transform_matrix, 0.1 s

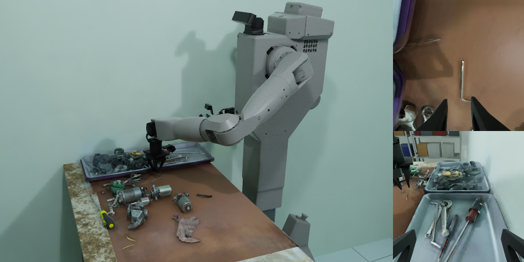R 280 -242 162, 98 2 -21, 2 -100 0, 89. L 561 -34 50, 1 0 -100, -38 93 -1, 24. Camera 976 1631 868, -33 -88 -34, -94 35 0
right matrix: 0.215 0.017 0.977 0.280 0.004 -1.000 0.016 -0.242 0.977 0.000 -0.215 0.162; gripper: 0.089
left matrix: -0.925 -0.379 0.012 0.561 -0.379 0.925 -0.005 -0.034 -0.009 -0.009 -1.000 0.050; gripper: 0.024

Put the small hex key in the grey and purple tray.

right matrix: 0.215 0.018 0.976 0.280 0.004 -1.000 0.018 -0.242 0.977 0.000 -0.215 0.162
left matrix: -0.927 -0.375 0.008 0.561 -0.375 0.927 -0.005 -0.033 -0.005 -0.008 -1.000 0.041
